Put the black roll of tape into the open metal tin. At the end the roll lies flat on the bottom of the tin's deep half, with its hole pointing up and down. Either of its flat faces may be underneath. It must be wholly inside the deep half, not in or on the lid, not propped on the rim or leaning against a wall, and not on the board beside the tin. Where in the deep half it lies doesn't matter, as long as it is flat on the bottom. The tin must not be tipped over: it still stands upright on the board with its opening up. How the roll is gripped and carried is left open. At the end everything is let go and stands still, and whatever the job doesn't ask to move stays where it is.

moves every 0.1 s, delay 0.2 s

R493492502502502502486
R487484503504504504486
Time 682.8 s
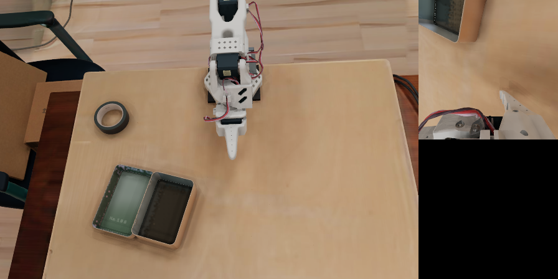C564 R491654310498584446496554584114

R478485505507506506476
R471489507510508507484
R469493509512509505477
R468495509513509504484
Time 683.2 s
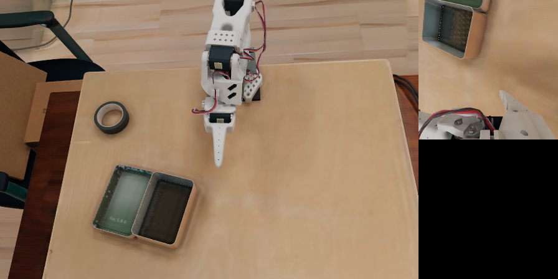C564 R483650312488587453498547588091

R468496510512508502476
R467496509510508501484
R476497506506506500491
R477499508507505499484
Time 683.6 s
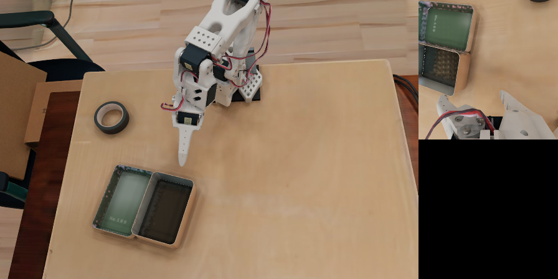C564 R470648317480594474508528596063

R471500513509506497485
R473499511507505497491
R474499513506505496484
R471500517505506495485
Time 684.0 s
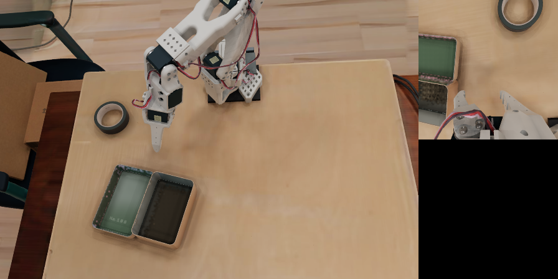C564 R459648322482598487516516597045

R472500516504505495491
R473500517503504495500
R475501519503504495500
R478501517502504496500
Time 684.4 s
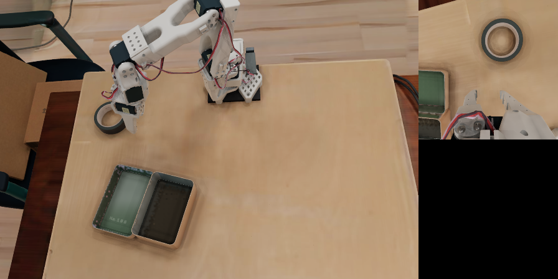C564 R448648329488599496524506597030

R486501511501503498500
R489502509500502499500
R490504510501501498500
R491504509500501498500
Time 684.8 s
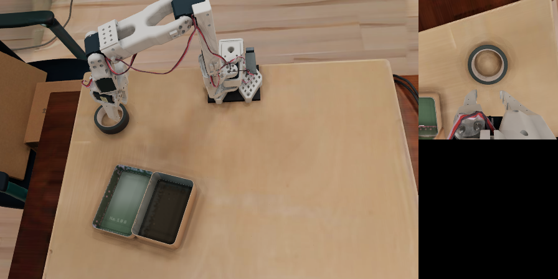C564 R440649335494600499529502596030

R492503508500502499500
R494502506500501499500
R494502505500501499500
R494502505500501499500
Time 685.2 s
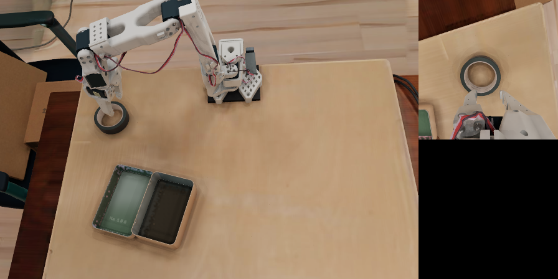C564 R437650338496600500531501595030

R495502506500501499500
R495502506
R496501503500500499500
R498501501
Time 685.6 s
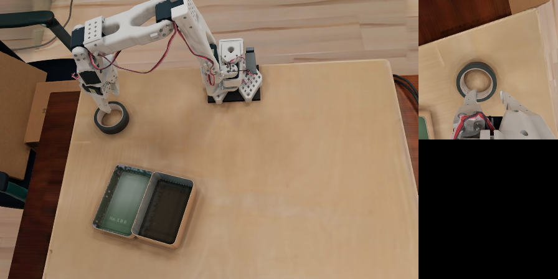C564 R435651341498600500532500595030

hold
hold
hold
R499507500
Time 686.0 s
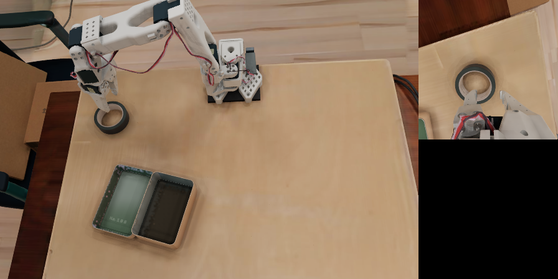C564 R435651341499600501532500595030

R500513500
R500516500
R502517500
R501512496
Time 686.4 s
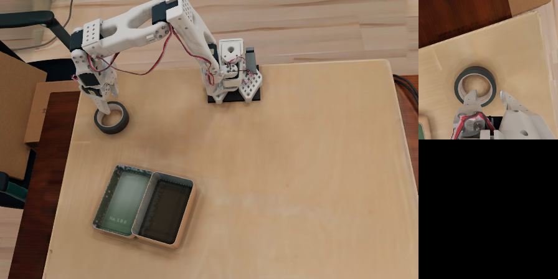C564 R434654341498600501532500595030

R499507493
R499503495500500500471
R499501498500501501471
R498500499500501502484
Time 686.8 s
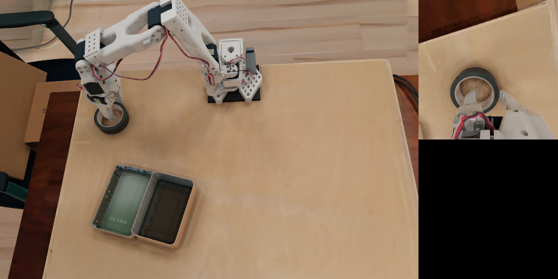C564 R435658340501600501530499595023

R498499499500501502493
R499500499500501501493
R499500499500501500493
R500485499
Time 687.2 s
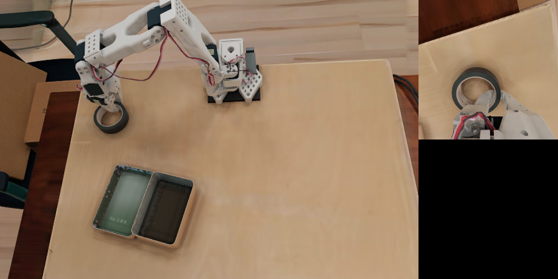C564 R435658340500600501530499595009

R500471499
R498479499
R498493499
R500498500
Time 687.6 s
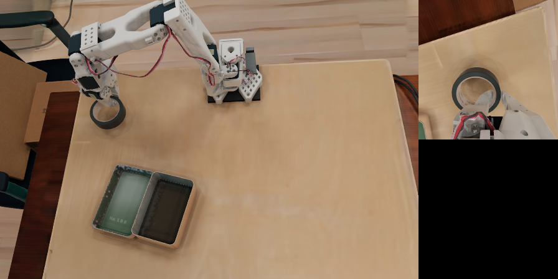C564 R435653340501600501531499595009

R500498500
R499498499
R500498499
hold
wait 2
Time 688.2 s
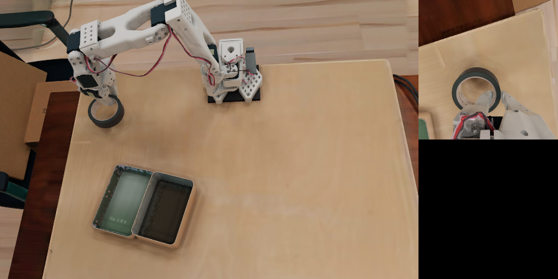C564 R434652340500600501531499595009

hold
R503490494
R508480488
R512484480500499500493
R516491474
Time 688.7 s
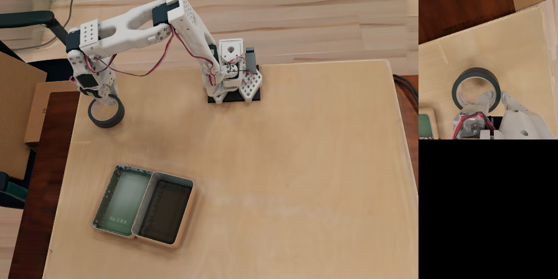C564 R436649338500600501531499595009

R519494474501498499493
R520497475
R519499473
R519500474
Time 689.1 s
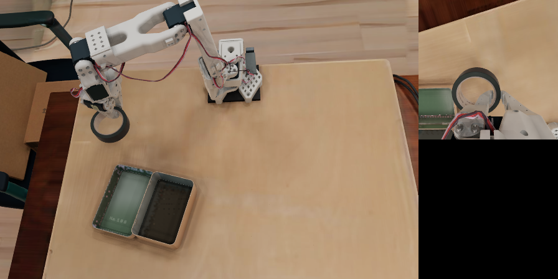C564 R442643327498600500530500595009

R518501474501498499493
R518501472
R516502473
R515502473500499500493
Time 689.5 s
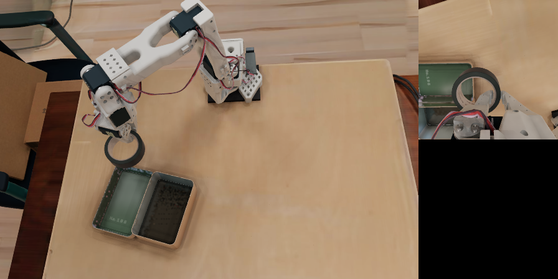C564 R450643314499600500529500596009

R516502473
R515503475
R509502485
R508503488
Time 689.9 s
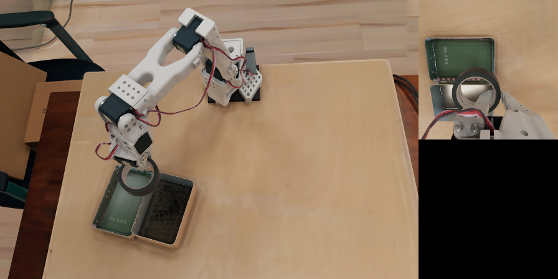C564 R457643302498600500528501596009

R509506487500499500493
R508506489
R505505491
R505504492
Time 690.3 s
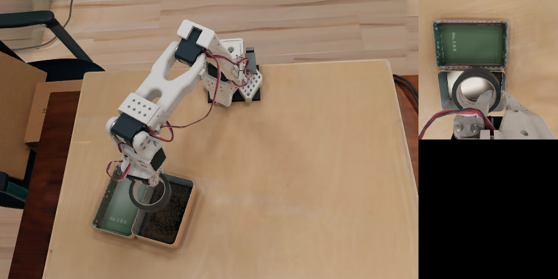C564 R461644297499600500527500596009

R504503494
R503503494
R503504494
R503503494
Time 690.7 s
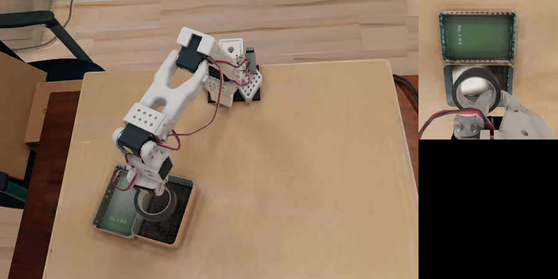C564 R463645294498600499527501596009

R503503496
R502503499
R501502500
R500502500
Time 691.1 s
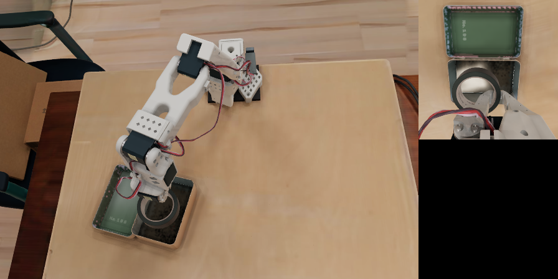C564 R464645292498600499527502596008

R500502500
R500502500
R501502500
R500501500
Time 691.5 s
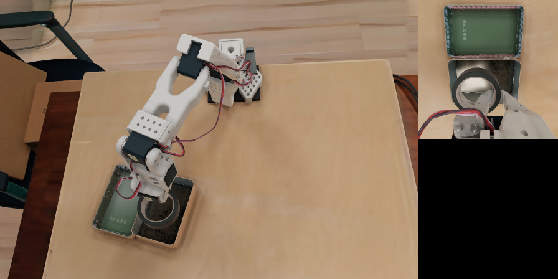C564 R464645291498600499527502596008

hold
R498506501
R496511502501500499493
R497517503
R498518502
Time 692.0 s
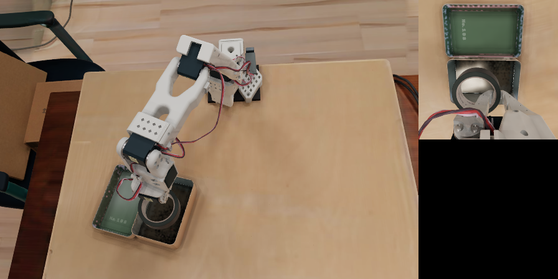C564 R464647291498600500527501596008

R499516503
R500513503
R500510502
R499509502
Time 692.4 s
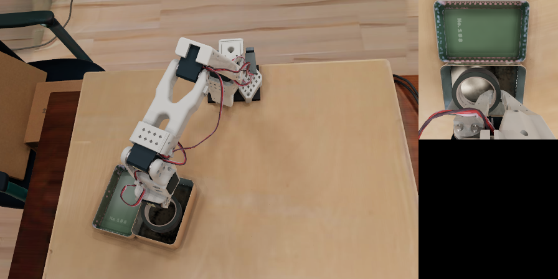C564 R463652291499600500527500596008

R499509502
R500509502
R499509502
R499507502
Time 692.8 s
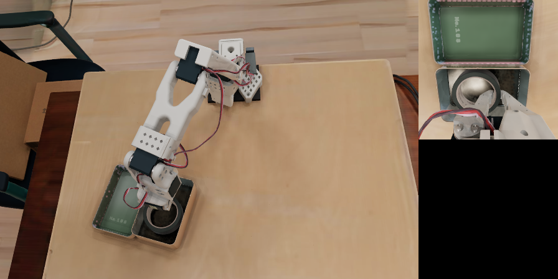C564 R463656291499600500527500596008

R500504502
R500502502
R499502502
R499502502
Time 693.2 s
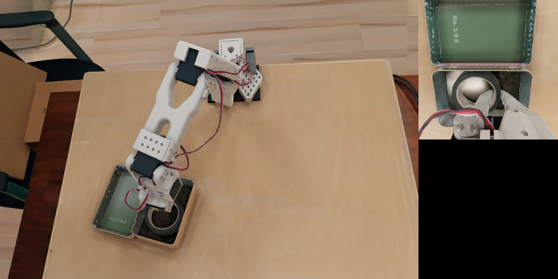C564 R463657292499600501527500596008

R499502502
hold
hold
hold
